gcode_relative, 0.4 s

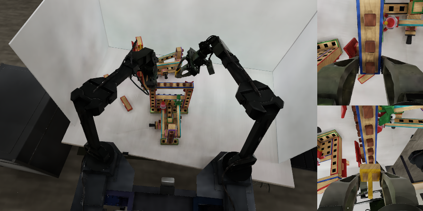R 384 -25 303, -14 62 -78, -99 0 17, 30. L 366 93 222, 1 -9 -100, -100 -5 0, 31. Camera -197 31 996, 50 3 -87, 7 -100 1

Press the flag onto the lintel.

T1 G91 G1 X-2.9 Y13.9 Z-6.9 A0.4 B0.6 C0.8 S0.0
T2 G91 G1 X1.9 Y1.1 Z0.6 A0.0 B-0.1 C0.3 S0.0
